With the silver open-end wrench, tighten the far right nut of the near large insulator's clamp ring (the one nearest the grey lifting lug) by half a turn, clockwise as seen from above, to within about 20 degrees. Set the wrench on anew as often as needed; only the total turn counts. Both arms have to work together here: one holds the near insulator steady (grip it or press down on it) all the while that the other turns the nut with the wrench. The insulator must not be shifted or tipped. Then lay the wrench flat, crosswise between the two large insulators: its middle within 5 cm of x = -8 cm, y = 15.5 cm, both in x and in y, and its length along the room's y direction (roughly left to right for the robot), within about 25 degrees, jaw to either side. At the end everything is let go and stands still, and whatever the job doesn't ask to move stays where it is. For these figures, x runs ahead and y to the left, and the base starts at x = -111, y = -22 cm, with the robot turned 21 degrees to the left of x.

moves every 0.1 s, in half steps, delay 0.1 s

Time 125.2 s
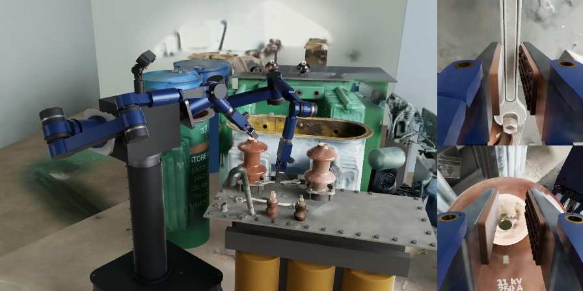C520 R541652686562570536550500414019 L567699673485599500503501400012 E539541

L484502499
L488500501
L494500500
R500502500
R500502500
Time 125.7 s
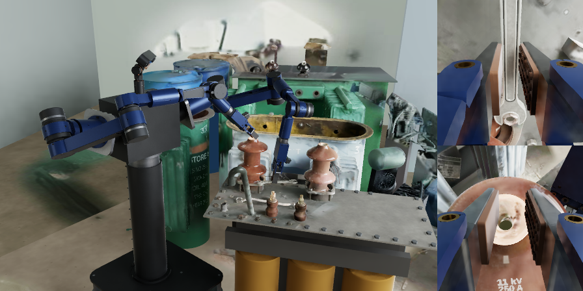C520 R541652686562570536550500414019 L563700673485599500503501400012 E539541

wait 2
L500500496500506500490
L500500494500512500490
L497500486500522500490
L497500482500530500490
R498502500 L494502476500540500490
L492502473500546502490
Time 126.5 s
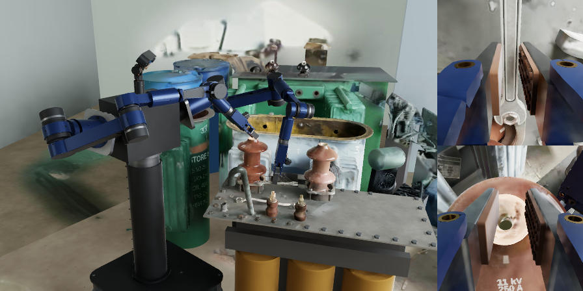C520 R541652686562570536550500414019 L563699670485599503484500401012 E539541

L490500471500550502490
R500502500 L486500471500552500490
L482500471500554500490
L480500471500554500490
L480502475500550500490
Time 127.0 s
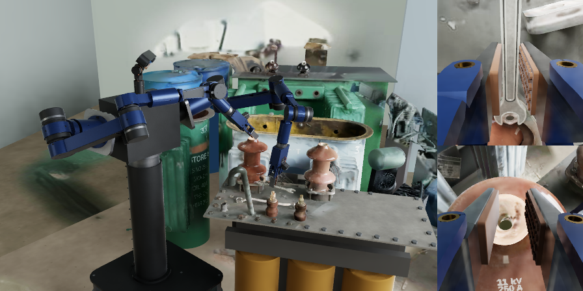C520 R541652686562570536551500414019 L560699663487599509443500418012 E539541

L478502480500548500490
L479500484500540500490
R500504500 L481500487500534500490
L487500491500524500490
L492500495500514500490
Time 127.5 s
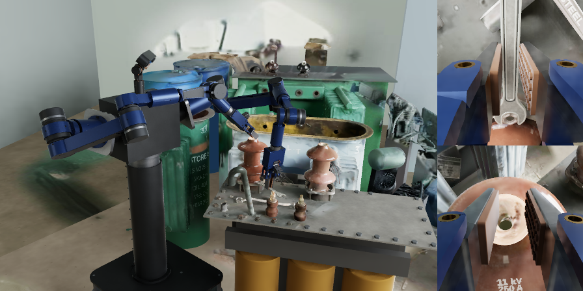C520 R542652686562570536551500414019 L555700658492599514413500450012 E539541

L496500498500506500490
hold
hold
hold
L504502498500496500490
L510500493500490500490
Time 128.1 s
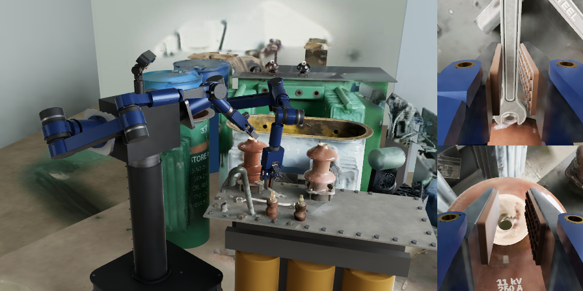C520 R542652686562570536550500414019 L554699658492599514411500454012 E539541

L515500487500490500490
L517500481500492500490
L519500485500486500490
L523500492500480500490
R498498500 L529498506500466500490
